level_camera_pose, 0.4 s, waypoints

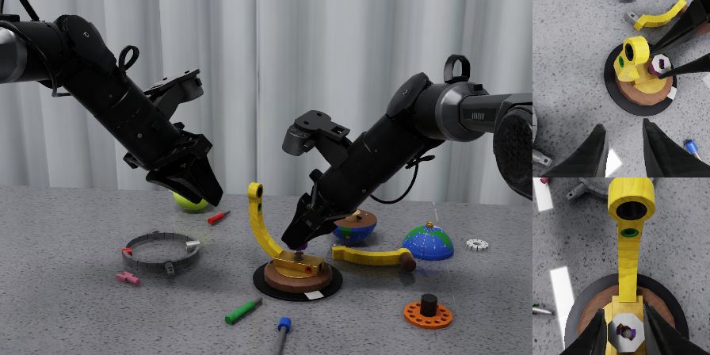R 39 325 743, -58 78 25, 40 0 92, 23. L -75 264 730, 58 78 25, 68 -30 -67, 23. Camera 391, 0 32 95, 100 0 0
R510581436442578525540500592023 L481566433558578525568470433023

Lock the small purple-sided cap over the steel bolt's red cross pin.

R510583436440575526540500592000 L481566433558578524568470433024
